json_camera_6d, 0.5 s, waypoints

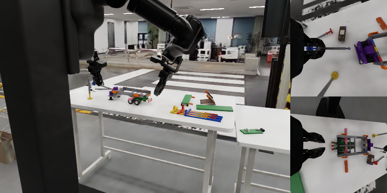R 76 -21 1284, -36 82 45, 50 -23 83, 20. L -348 -94 1565, 13 86 50, -62 46 -63, 11. Camera 412, 0 -96 -27
{"right": {"position": [0.076, -0.021, 1.284], "rotation": [-0.787, -0.521, 0.331, 0.504, -0.232, 0.832], "gripper": 0.020}, "left": {"position": [-0.348, -0.094, 1.565], "rotation": [0.772, 0.230, -0.592, -0.622, 0.460, -0.633], "gripper": 0.011}}

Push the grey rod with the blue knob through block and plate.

{"right": {"position": [0.076, -0.021, 1.284], "rotation": [-0.786, -0.517, 0.338, 0.510, -0.235, 0.828], "gripper": 0.020}, "left": {"position": [-0.332, -0.066, 1.556], "rotation": [0.868, 0.111, -0.483, -0.485, 0.398, -0.779], "gripper": 0.000}}
